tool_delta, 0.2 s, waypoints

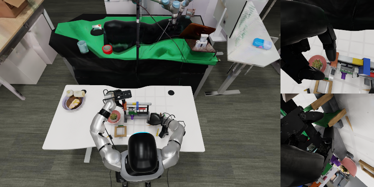R 91 1094 499, -5 87 50, -100 0 -9, 19, tips -8 74 126, 1 103 125, -44 50 62. L -122 862 510, 36 86 -36, -28 -26 -92, 30, tips -15 -67 126, -15 -108 125, -52 -47 58. Camera 1138, -1 82 57, 100 1 0

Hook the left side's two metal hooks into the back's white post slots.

R500498503501500501497t500499500 L500500500500500500504t500500500i500500500
